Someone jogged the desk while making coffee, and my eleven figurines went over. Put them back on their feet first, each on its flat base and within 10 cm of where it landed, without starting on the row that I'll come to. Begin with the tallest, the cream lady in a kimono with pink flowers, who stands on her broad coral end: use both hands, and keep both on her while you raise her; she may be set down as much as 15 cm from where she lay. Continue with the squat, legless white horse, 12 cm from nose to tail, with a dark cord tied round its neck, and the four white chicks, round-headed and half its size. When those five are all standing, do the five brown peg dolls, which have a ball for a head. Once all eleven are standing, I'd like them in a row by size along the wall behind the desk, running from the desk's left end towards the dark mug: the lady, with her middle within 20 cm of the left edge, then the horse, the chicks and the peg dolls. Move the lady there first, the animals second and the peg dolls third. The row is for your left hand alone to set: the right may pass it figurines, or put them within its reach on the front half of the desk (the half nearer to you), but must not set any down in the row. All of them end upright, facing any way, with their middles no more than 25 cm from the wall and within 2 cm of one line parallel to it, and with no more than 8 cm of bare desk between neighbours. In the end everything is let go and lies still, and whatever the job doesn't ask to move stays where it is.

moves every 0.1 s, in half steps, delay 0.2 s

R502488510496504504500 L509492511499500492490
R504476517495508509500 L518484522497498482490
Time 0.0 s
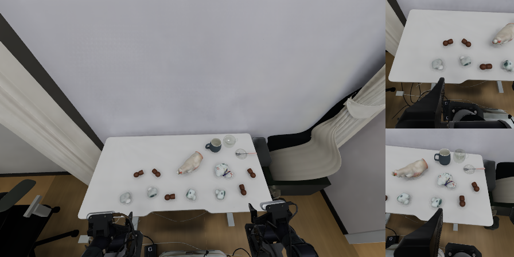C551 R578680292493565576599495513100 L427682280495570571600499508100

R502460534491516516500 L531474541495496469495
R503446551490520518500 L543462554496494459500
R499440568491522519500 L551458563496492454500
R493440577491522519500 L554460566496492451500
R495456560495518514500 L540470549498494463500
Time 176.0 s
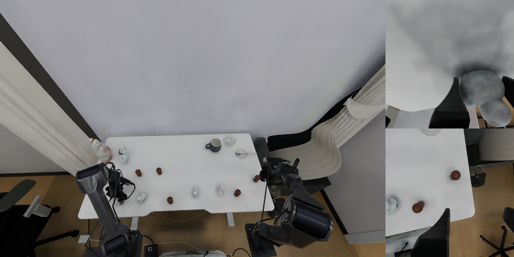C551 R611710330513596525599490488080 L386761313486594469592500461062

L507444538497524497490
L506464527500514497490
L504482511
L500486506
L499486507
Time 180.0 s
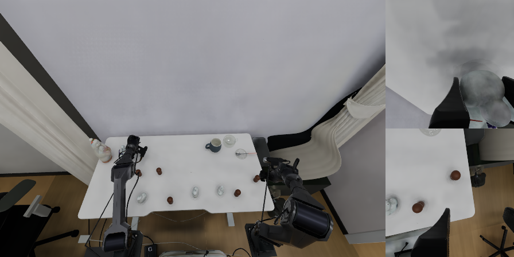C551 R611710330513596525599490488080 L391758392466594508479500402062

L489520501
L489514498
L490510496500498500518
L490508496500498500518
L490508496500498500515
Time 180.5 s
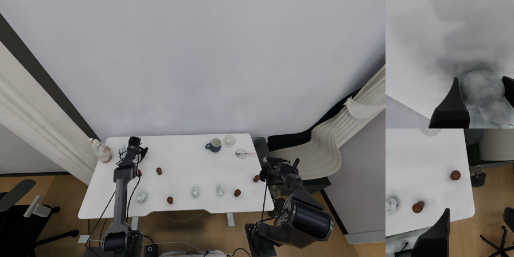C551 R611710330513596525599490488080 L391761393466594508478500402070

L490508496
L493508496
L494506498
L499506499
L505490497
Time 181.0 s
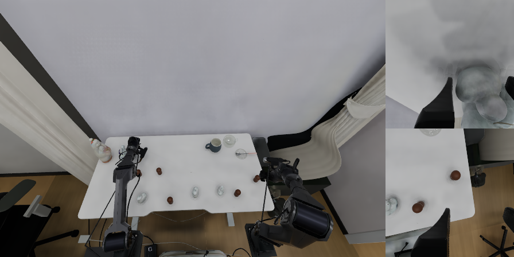C551 R611710330513596525599490488080 L390761393466594507479500402078

L510474495
L518446495
L521418500
L523410504
L527414505
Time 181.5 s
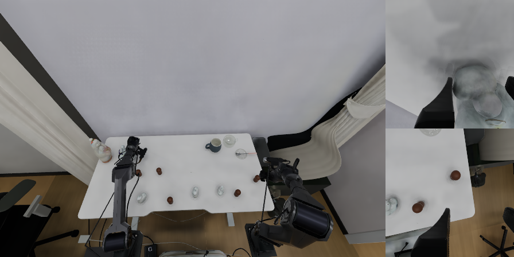C551 R611710330513596525599490488080 L391757390466594505480497402078

L521444503
L515472498
L510488495
L508494494
L508492497
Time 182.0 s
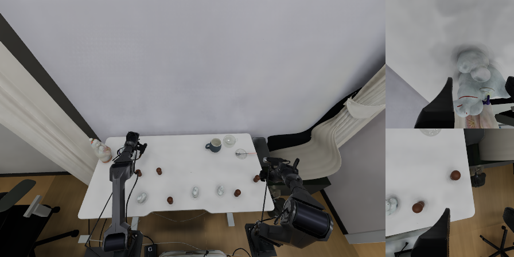C551 R611710330513596525599490488080 L393747392466594508479500402078

L508490499
L507490501
L504492501
L501496501
hold
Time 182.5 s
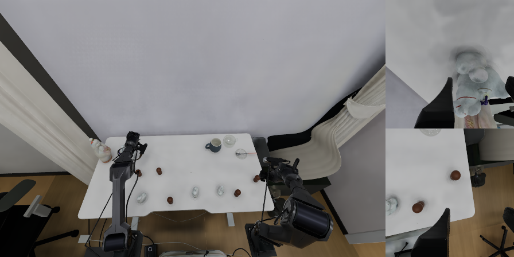C551 R611710330513596525599490488080 L394746392466594507479500402078

hold
hold
hold
L502482491500498497487
L507464483500496494487
L515454459499488489493
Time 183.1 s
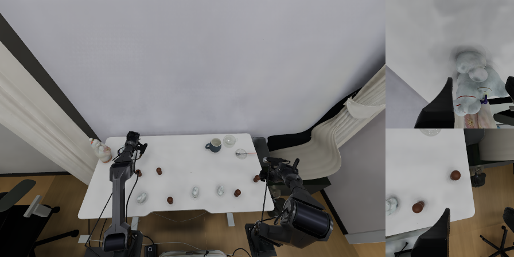C551 R611710330513596525599490488080 L394745391466594507479500402070

L520454441499482483500
L515468447499484486500
L518478444503480484500
L517484438505478483500
L515488441506476484500
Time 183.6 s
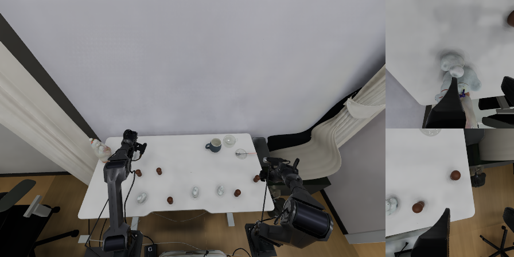C551 R611710330513596525599490488080 L399736379474597501489498401066

L517488438506474484500
L519490434507470483500
L519492439509472484500
L519494437509470484500
L521494434509468484500
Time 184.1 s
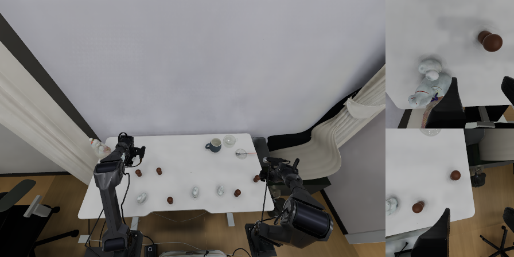C551 R611710330513596525599490488080 L404733364485599499508500400066

L516496442509470487500
L518496441509468487500
L520496435509464487500
L516498445509470490500
L516498442511466491500
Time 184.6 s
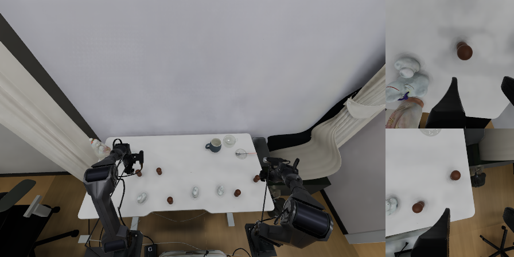C551 R611710330513596525599490488080 L409731350494600500528501404066

L519498437511464491500
L516498445509468492500
L518502444511468494500
L519506439513466498500
L518506441513468501500
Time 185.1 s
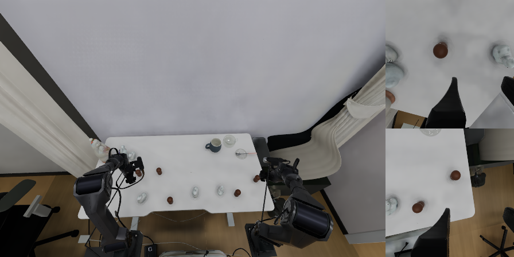C551 R611710330513596525599490488080 L413731336498600503548504412066

L519514439514470505500
L520518438517474507500
L518518449515482508500
L517524456516486506500
L518532462517488505500
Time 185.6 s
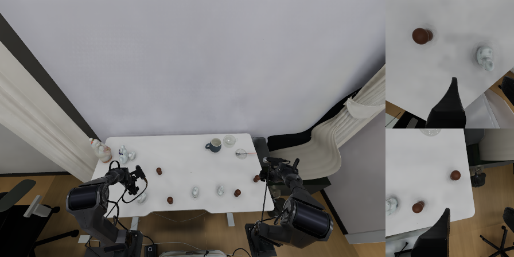C551 R611710330513596525599490488080 L418733322494599510564512424066

L518540468517488499500
L516542476517488493500
L514530491512492492500
L514532493508492485500
L512532495505492483500
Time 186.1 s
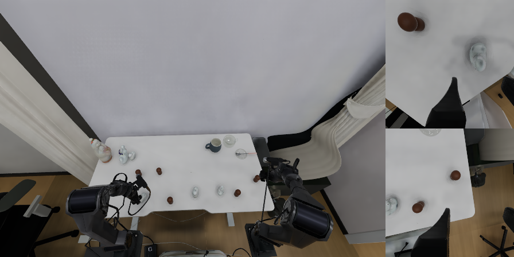C551 R611710330513596525599490488080 L420739316492598519570519431066

L511532494502490483500
L509528492500490484500
L508520494501494487500
L508520494499494486500
L507522495498494485500
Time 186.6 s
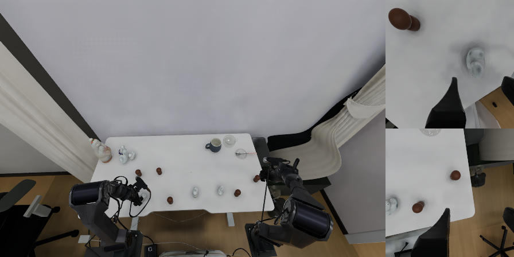C551 R611710330513596525599490488080 L421744315499598520575514436066

L508524494497492482500
L508522497497492482500
L510516501499494486500
L509510502499496492500
L507506504
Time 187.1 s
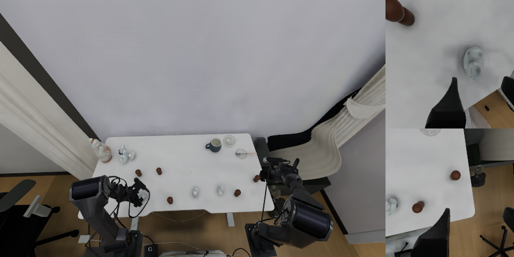C551 R611710330513596525599490488080 L421747314505598518579507440066

L506504505
L506504505
L506504505
L504502504
L503502503
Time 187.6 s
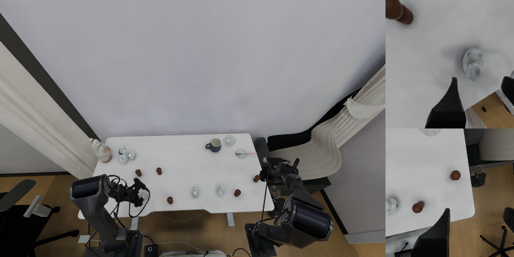C551 R611710330513596525599490488080 L422747314506598518580506440066

hold
hold
hold
hold
L500514503499504499500
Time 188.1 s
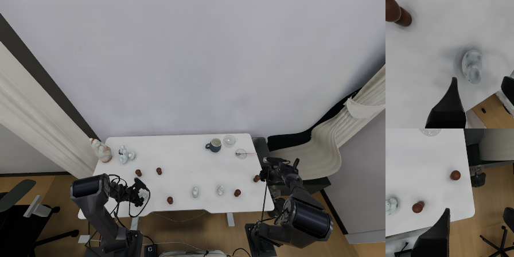C551 R611710330513596525599490488080 L422748314507598518580505440066

L503528505497508497500
L505542510496510496500
L505550510494508498500
L505552510497506497500
L505550510
L505540507499502499500
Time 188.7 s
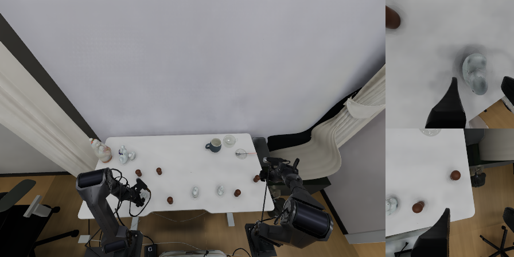C551 R611710330513596525599490488080 L423757316511598514577501436066

L503534508
L503524505
L503518503
L504510501499502501460
L504504501499502501460
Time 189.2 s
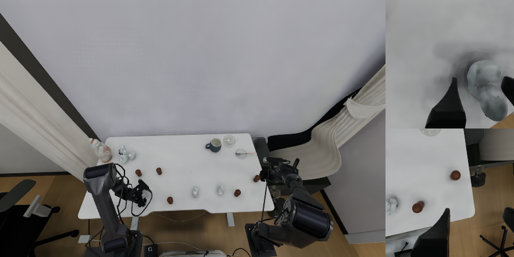C551 R611710330513596525599490488080 L423763317512598513577500436059

L503502500500502500460
L503502497499502501462
L503500497499502501462
L503500497499502501462
L503482497499506507490
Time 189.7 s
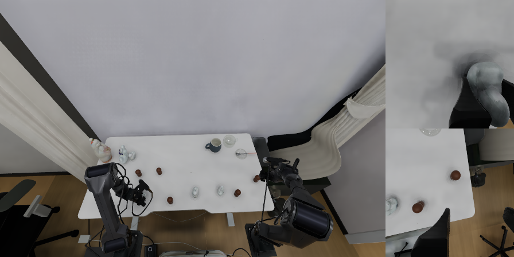C551 R611710330513596525599490488080 L423764317511598513576500436039

L501462496498512514490
L497428500497514521490
L496402499494514524490
L497428492493508517490
L498462485492502509490
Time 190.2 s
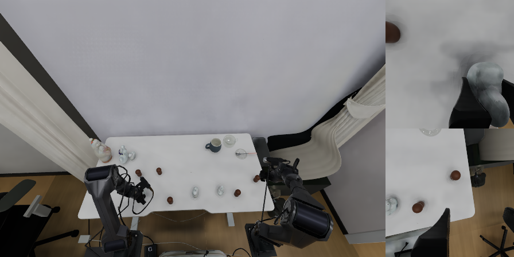C551 R611710330513596525599490488080 L423752321501599515570510429039

L499488483493500502490
L500494484
L501496487
L501496490
L499496492
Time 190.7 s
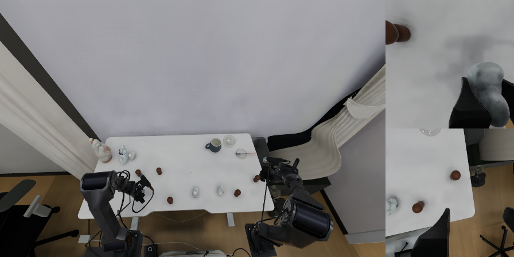C551 R611710330513596525599490488080 L423750319499599513569510429039

L500498494
L501500496
hold
hold
hold
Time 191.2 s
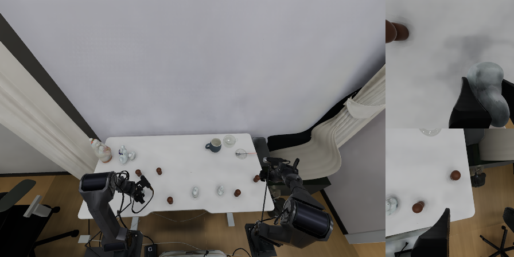C551 R611710330513596525599490488080 L423749318499599512570509429039

L496466520500490497490
L494432540499478492490
L490420571500466484490
L489424594500458479490
L486446597499460480490
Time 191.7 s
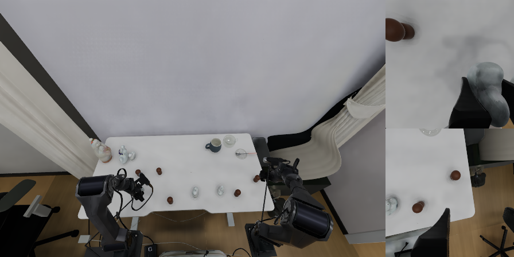C551 R611710330513596525599490488080 L422741325502599511578505437039

L486462594498464485490
L487478582496470489490
L484490579497470492490
L482496583497470495490
L482498580498470496490
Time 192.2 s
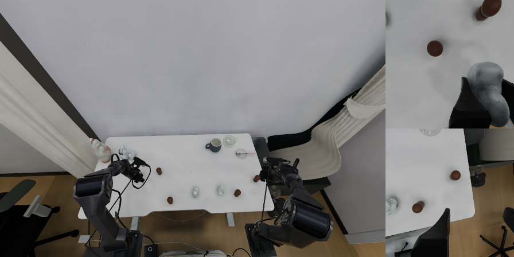C551 R611710330513596525599490488080 L420734343508599511589497455039

L482498583499472499490
L481500585499472501490
L481500582500474503490
L482502583500474503490
L483506586500474503490
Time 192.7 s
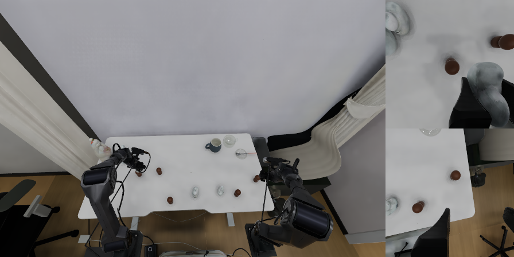C551 R611710330513596525599490488080 L418734358507599512596496472039

L484508582501474501490
L481516582503474503490
L480522583503474503490
L481524576503476503490
L479534572504478504490
